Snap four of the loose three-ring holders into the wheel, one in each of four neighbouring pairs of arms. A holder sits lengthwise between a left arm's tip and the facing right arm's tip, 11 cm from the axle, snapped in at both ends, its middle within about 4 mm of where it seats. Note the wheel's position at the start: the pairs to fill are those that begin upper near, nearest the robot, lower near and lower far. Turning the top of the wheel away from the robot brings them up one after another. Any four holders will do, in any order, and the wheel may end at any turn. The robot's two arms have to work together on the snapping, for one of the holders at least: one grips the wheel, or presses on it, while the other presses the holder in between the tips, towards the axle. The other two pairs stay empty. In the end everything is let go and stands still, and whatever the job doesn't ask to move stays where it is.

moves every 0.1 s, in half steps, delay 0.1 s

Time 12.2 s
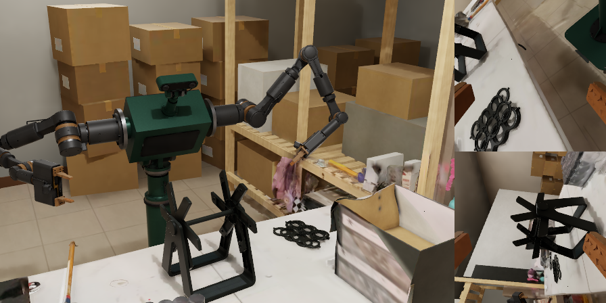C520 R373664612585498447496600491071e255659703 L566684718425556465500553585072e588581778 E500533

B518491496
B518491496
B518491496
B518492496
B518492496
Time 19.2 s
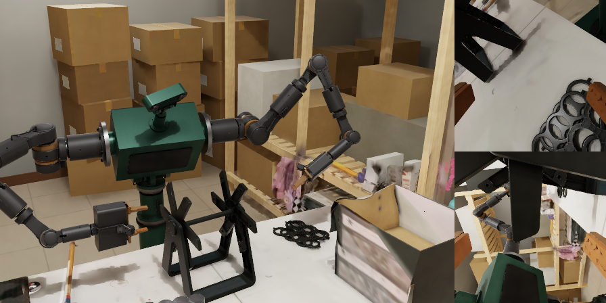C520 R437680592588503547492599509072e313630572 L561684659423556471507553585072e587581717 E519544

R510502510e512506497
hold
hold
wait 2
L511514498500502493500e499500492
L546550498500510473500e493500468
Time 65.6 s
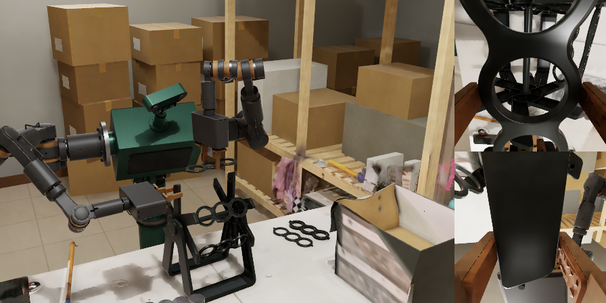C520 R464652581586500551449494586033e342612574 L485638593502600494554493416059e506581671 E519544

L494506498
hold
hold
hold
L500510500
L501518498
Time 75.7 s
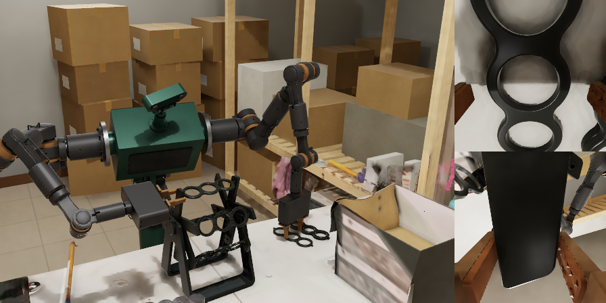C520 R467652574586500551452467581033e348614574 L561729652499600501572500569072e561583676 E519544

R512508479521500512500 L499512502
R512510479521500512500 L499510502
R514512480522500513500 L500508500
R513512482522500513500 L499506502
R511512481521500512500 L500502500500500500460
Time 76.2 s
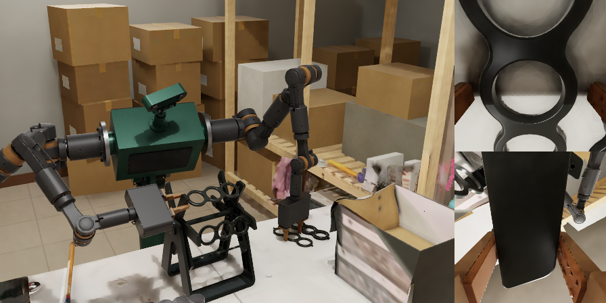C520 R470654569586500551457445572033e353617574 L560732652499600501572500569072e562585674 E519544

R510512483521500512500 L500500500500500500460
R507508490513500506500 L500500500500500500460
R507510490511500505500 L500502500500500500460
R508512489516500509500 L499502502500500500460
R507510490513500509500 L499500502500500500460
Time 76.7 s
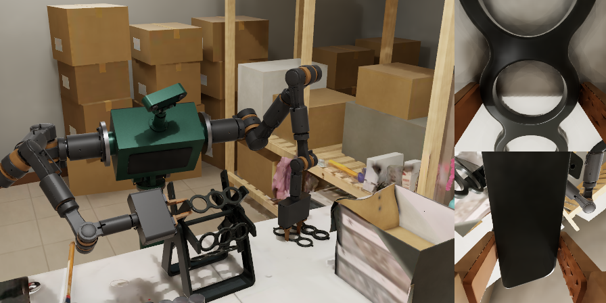C520 R472657565586500551463431562033e357621573 L560732652499600501572500569059e562585674 E519544

R507510490511500508500
R507510490513500506500
R506510492513500506500
R505510493508500506500
R505508493508500506500 L502498501
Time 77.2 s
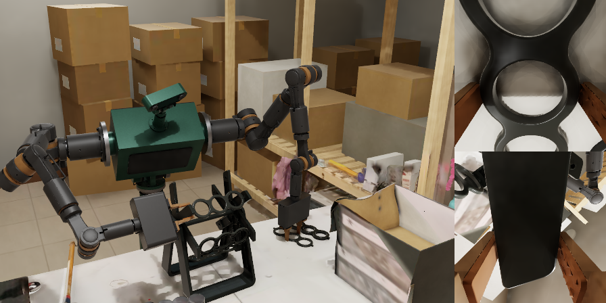C520 R474659562586500551468422554033e360624573 L560732652499600501572500569059e562585674 E519544

R503508495511500505500 L502494501
R503508495509500504500 L500492500
R503508495507500505500 L500492500
R503508495507500505500 L500494500
R502506497507500505500 L500496500
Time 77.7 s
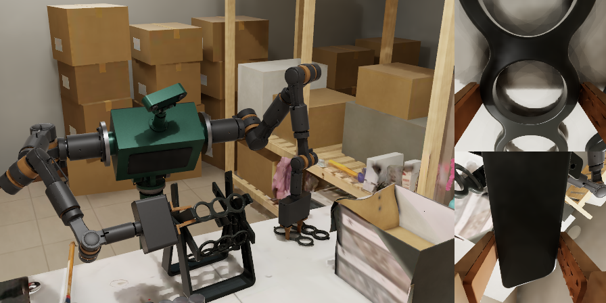C520 R475660561586500551472417548033e362627573 L561730652499600500572501570059e562584675 E519544

R502506497505500503500 L500496500
R502504497506500502500 L500496500
R502504497 L500496500
R501504498503500502500 L500496500
R501504498 L500496500
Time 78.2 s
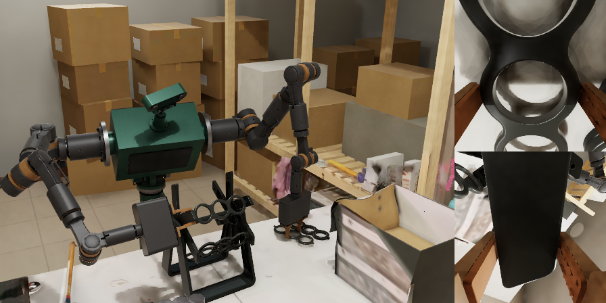C520 R475661560586500551474414544033e363628573 L561729652499600500572501569059e561583676 E519544

R502504497503500502500 L500496500
R502506497505500503500 L500496500
R501506498 L500496500
R501504498503500502500 L502496501
R501504498505500503500 L502496501
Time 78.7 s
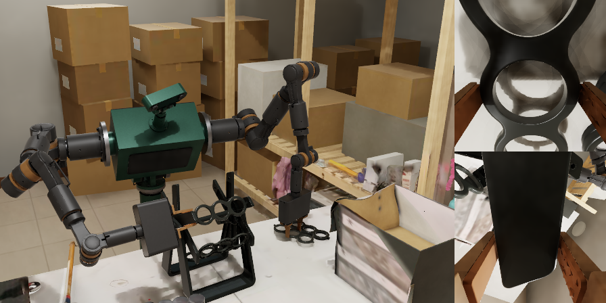C520 R475662560586500551475413542033e364629573 L561728651499600500572501570059e561582677 E519544

R501504498 L500496500
R502504497504500501500 L500496500
R502504497 L500496500
hold
hold
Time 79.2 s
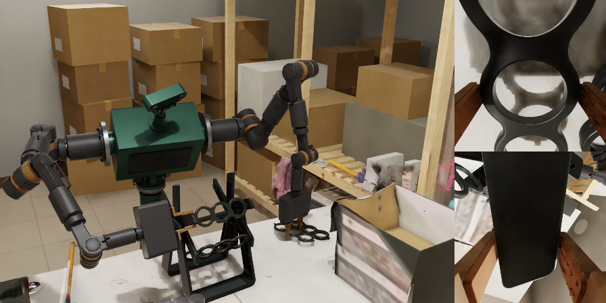C520 R476663559586500551477411539033e364630573 L561726651499600500572501570059e560580678 E519544

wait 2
L500488500
L498474499
L496454495500516500490
L493438493500532497490
L487418484500536497490
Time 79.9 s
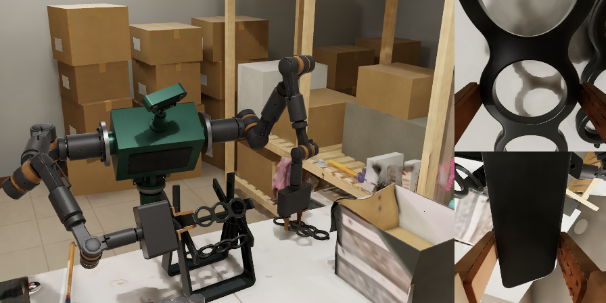C520 R476663559586500551477411539033e364630573 L560719652499600501577500563059e556576682 E519544

L480402476498536499490
L475400470498536499490
L472400468500536497490
L470404466498538496490
L465406463497538498490
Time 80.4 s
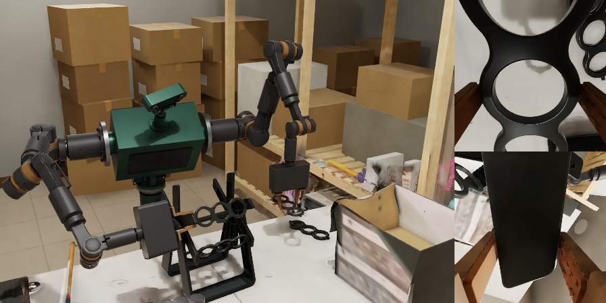C520 R476663559586500551477411539033e364630573 L553693645500600501595499533059e544565697 E519544

L463408462498536499490
L463410462500536497490
L462412461500536497490
L459410461498536499490
L459410461498538499490
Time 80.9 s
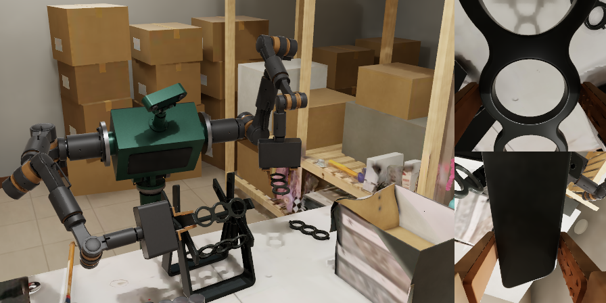C520 R476663559586500551477411539033e364630573 L544671637503600501600497501059e539562704 E519544

L459412461498538499490
L459412461498536499490
L461414462500536497490
L459412464501536498490
L461412462498536499490
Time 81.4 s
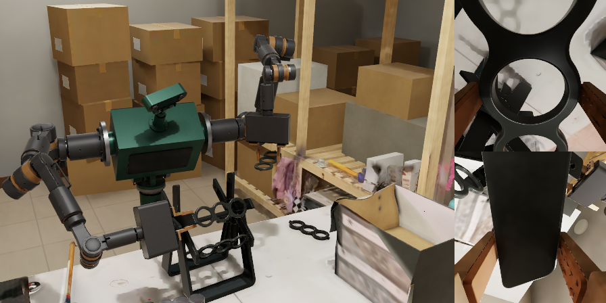C520 R476663559586500551477411539033e364630573 L533646627504600499594496466059e535562704 E519544

L468428470498536499490
L473440476501536498490
L481460482501526498490
L489474487498516499490
L495488494500508500490
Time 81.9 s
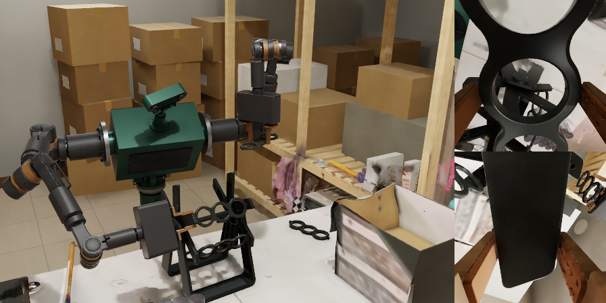C520 R476663559586500551477411539033e364630573 L525626619504600497577495437059e533564697 E519544

hold
hold
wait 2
L493502490e494502491
L471506465500506500490e471512465
L441514434501512498490e444528433
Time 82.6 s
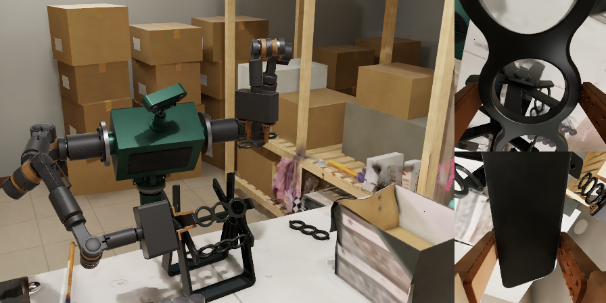C520 R476663559586500551477411539033e364630573 L522625617504600497575495434059e530565694 E519544

L413526416500516497490e424544409
L389540411500524497490e415560405
L372552421502530497490e411572407
L370554437501530498490e418574422
L390552461501526498490e435564444
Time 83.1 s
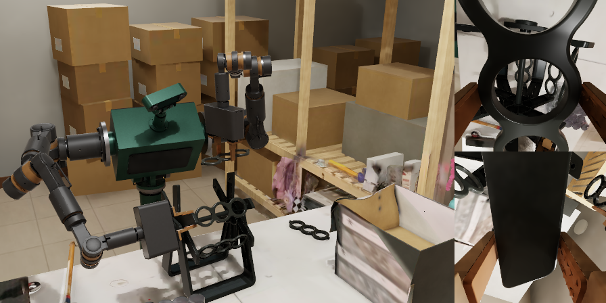C520 R476663559586500551477411539033e364630573 L495633596504600496560494420059e511578673 E519544

L431536480501518498490e460542469
L473516493501508498490e485518487
L497506498
hold
hold
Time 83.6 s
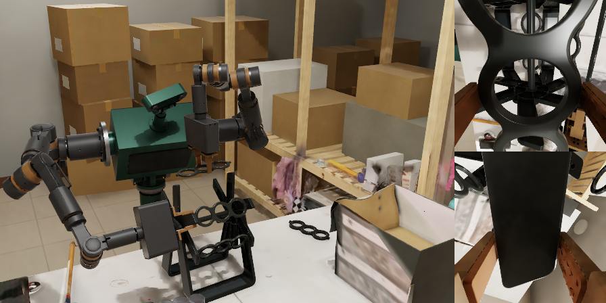C520 R476663559586500551477411539033e364630573 L482639592505600496550494414059e503587666 E519544

hold
L500508500
L500516500
L499518502
L499516502498498499490
L500514500
L502516501
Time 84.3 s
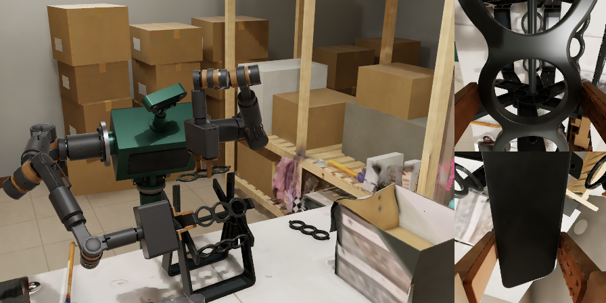C520 R476663559586500551477411539033e364630573 L482643592505600496551494414059e502585667 E519544

L503518500
L501516498
L500512500
L500510500
L501512498
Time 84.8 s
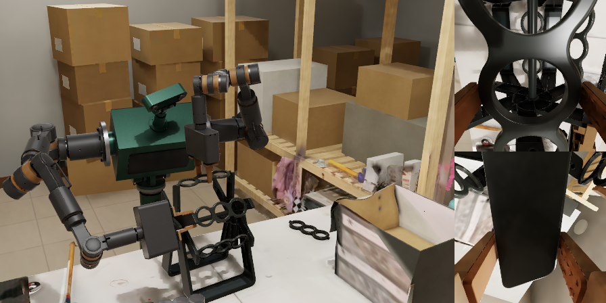C520 R476663559586500551477411539033e364630573 L482647592505600496551494414059e502584668 E519544

L501512498
L500510500
L500508500
L500506500
L500508500
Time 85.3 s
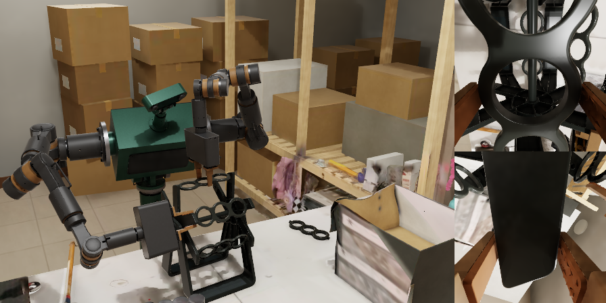C520 R476663559586500551477411539033e364630573 L482650592505600496551494414059e502584668 E519544

L500506500
L500506500
L501506498
L501506498
L500506500
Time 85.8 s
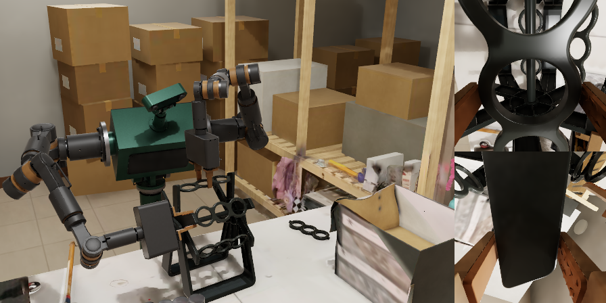C520 R476663559586500551477411539033e364630573 L482651591505600495550493414059e502584669 E519544

L500504500
L500504500
L500506500
L500506500
L500506500
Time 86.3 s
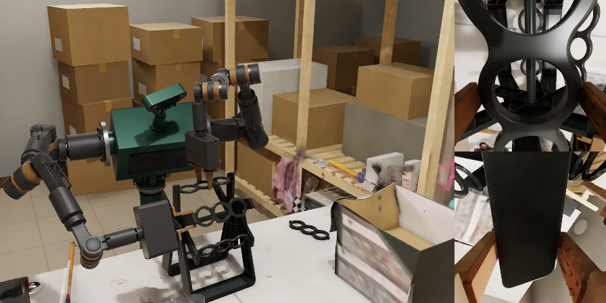C520 R476663559586500551477411539033e364630573 L482652591505600495550493414059e502584669 E519544

L500506500
L503504500
L503506500
L500506500
hold
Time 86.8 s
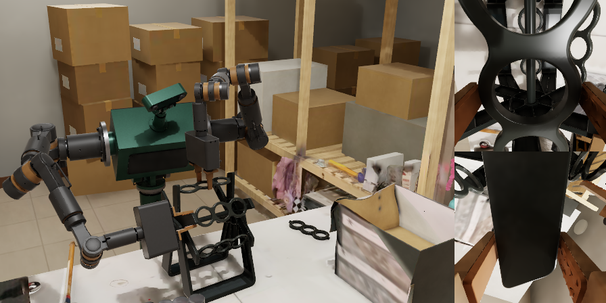C520 R476663559586500551477411539033e364630573 L482652591505600495550493414059e503584669 E519544

hold
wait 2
R500502500502500501522 L502502501502500501514
R500502500502500501522 L500502500502500501514
R500500500500500500515 L500506500500500500512
hold
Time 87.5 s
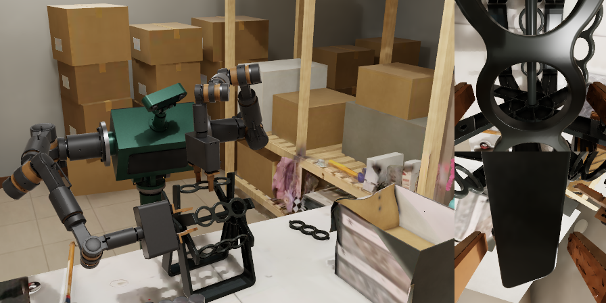C520 R476663559586500551477411539052e364630573 L482653591505600496550494414072e503584669 E519544

hold
hold
hold
R493502495 L500492500
R486502492 L500484500
R483502490 L502480501
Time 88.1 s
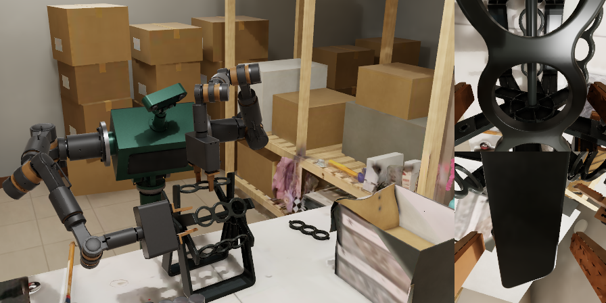C520 R475663559586500551476411539054e364630573 L482652592505600495550494414072e503584669 E519544

R482500487 L500476503
R480488486 L503466507
R478478487 L507458510
R478472487 L514456518
R479470485 L518458523
